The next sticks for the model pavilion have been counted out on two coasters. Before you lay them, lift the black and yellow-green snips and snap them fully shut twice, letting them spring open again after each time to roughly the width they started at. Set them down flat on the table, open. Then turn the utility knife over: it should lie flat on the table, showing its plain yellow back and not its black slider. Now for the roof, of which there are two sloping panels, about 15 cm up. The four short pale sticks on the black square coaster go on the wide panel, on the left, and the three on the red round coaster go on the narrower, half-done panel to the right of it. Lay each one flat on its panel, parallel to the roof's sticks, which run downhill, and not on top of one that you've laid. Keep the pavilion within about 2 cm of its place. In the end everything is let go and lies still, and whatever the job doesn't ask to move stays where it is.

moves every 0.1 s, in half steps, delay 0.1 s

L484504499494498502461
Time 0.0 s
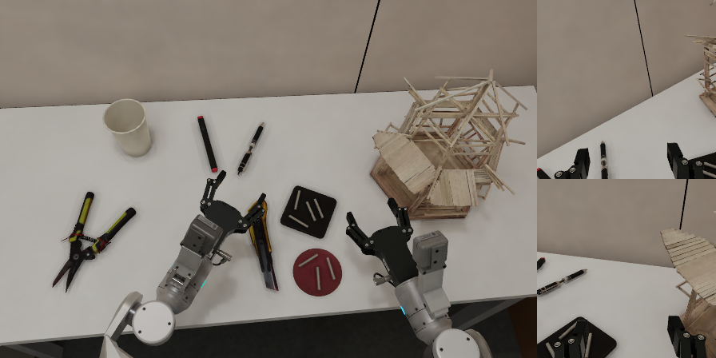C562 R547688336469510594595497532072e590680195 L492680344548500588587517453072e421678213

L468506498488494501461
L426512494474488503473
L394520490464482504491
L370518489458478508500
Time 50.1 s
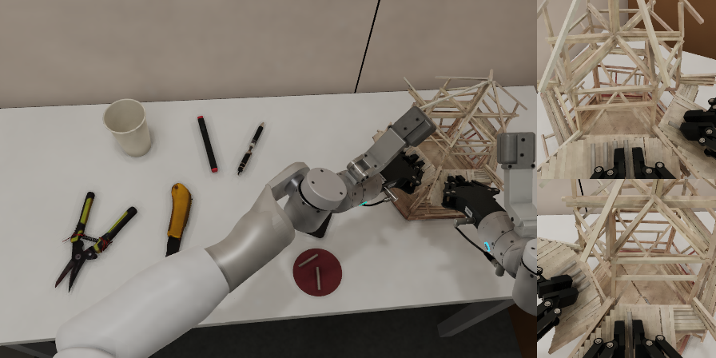C562 R583678344494557582600501507007e620655216 L569677352575544550555500417008e454640269

R507476446 L454476469
R511482410496500498500 L423480450
R490502397492498498500 L394492452498500500532
R471518404492500498500 L384494460498500500532
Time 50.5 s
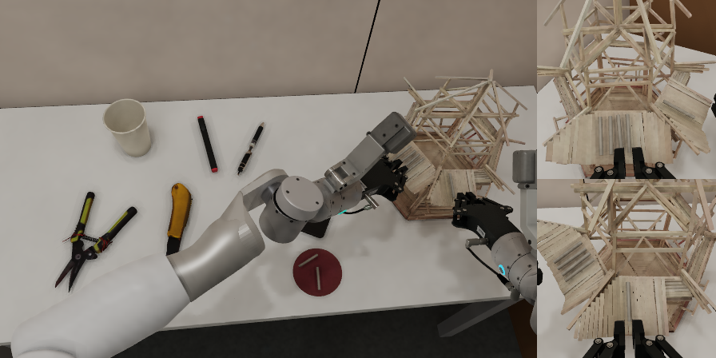C562 R583674332494558581600501507007e624653209 L558673346575544550555501417012e440641268

R432544426492500500507 L373496477500500500522
R407558447490498499507 L371498487500500500506
R386566456490498501506 L368496493
R384560462492498500500 L368496493
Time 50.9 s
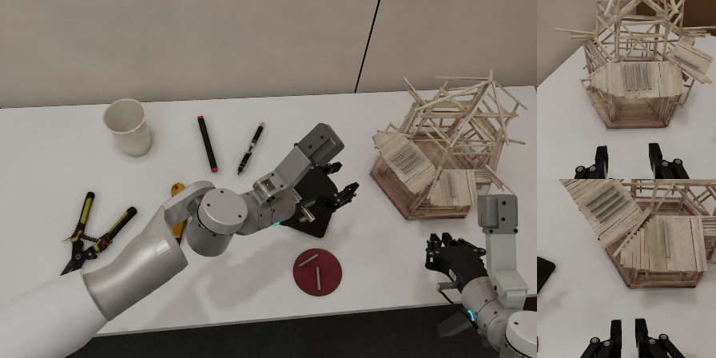C562 R570683318496563577600500506013e621657203 L533672342575544550555501417039e417641262

R380562459490498501500 L370496495e413490443
R382562460490498501500 L370496495e421490440
R384564460490498501500 L384498496
R386566460490498501500e404560499 L398498497
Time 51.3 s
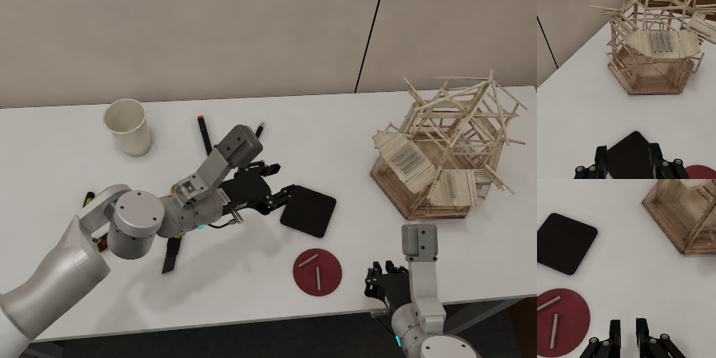C562 R548696310496568573600500506014e606671207 L507671341575544550555500417039e400638251

R402558465490498499500e408552491 L434500496
R414556465490500501500 L458500500
R443536479494500500500 L484500497
R463526484 L494500500
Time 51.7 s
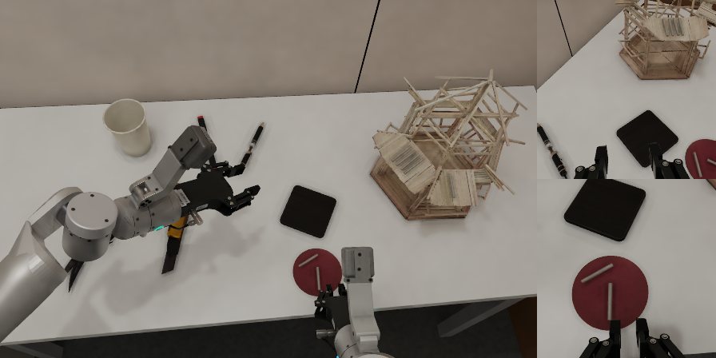C562 R530706304496572569600500506014e591679206 L494671341574544550556500417039e393636245

R484510495e473510487
R494504498e479508487
R500504498
hold
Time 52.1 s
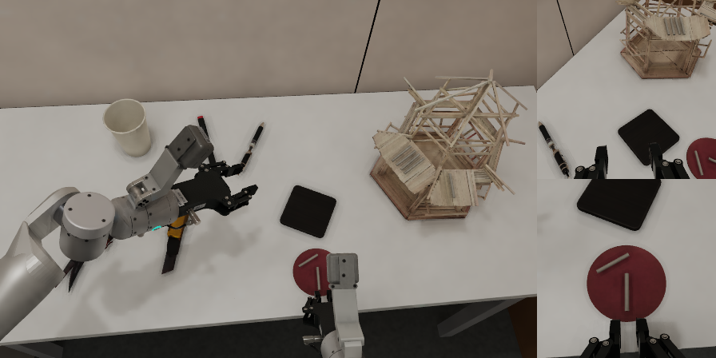C562 R527708302496573569600500506014e587681204 L494671341574544550556501417039e392635245

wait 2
R499510516
R498518532
R497526554
R496534566e472506533
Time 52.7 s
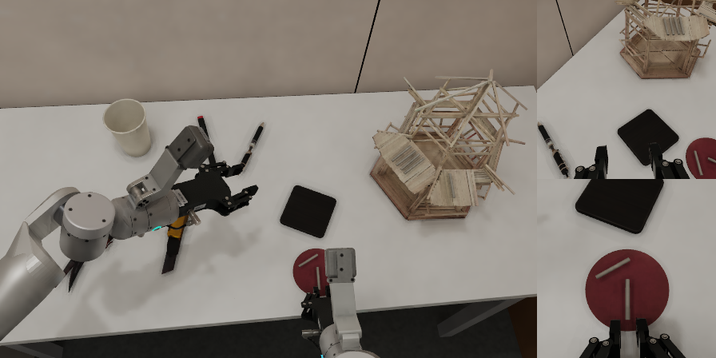C562 R526711306495573568600500506014e586681206 L494671340575544550556500417039e393636245

R500530546e475506519
R501526520
R502514508498502500486
R500504504498500500486
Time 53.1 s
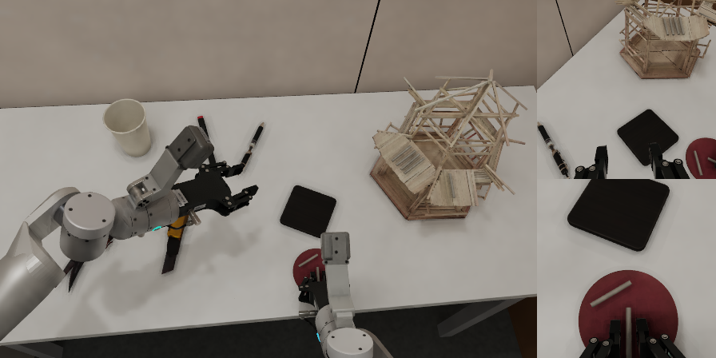C562 R526716314496573568600500506011e583682210 L494671340575544550556500417039e393636245

R500502500498500500493
hold
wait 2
R504476502
R508450502502500500498
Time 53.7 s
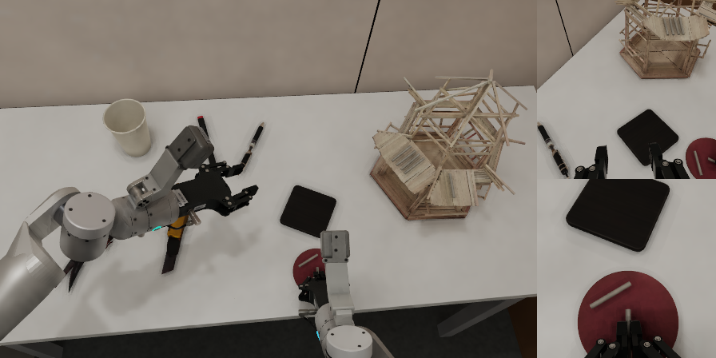C562 R526716314496574567600500506003e583682210 L494671340575544550556500417039e393636245

R549426513510500503498
R589422517512498503498
R621424521514498499498
R621424521516498499498
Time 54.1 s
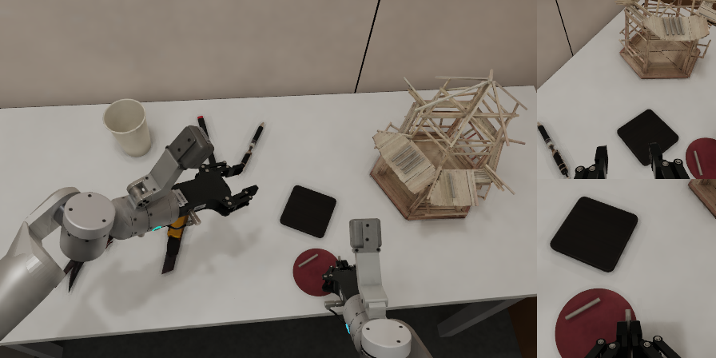C562 R538704316494570571600501507003e591679209 L494671340575544550556500417039e393636245

R625426519514500499498
R623426519514500501498
R623424521514500499498
R625426519514500499498
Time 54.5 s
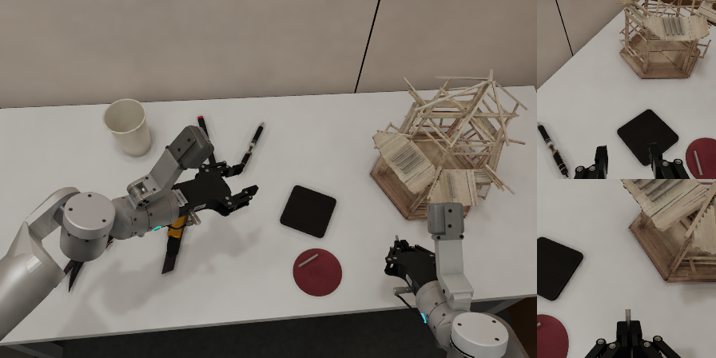C562 R562689320493563577600501509003e609669204 L494671340575544550556500417039e393636245

R619428522514498499498e576420468
R617432526514500499498e564424471
R579458560510500499498
R543484590508500498498
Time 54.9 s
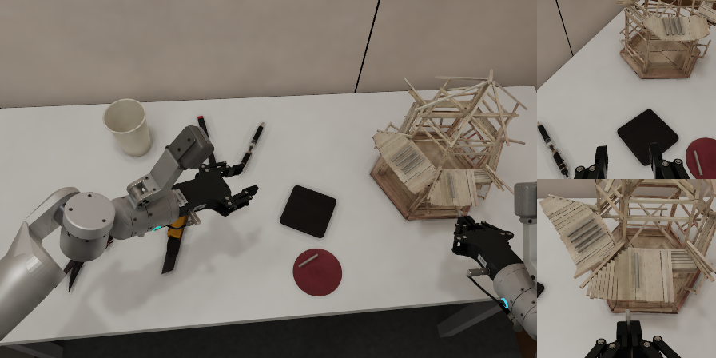C562 R583676326491555583599501510003e622656200 L494671340575544550556500417039e393636245

R511494587506500498498
R498498568
R492500536
R497498514
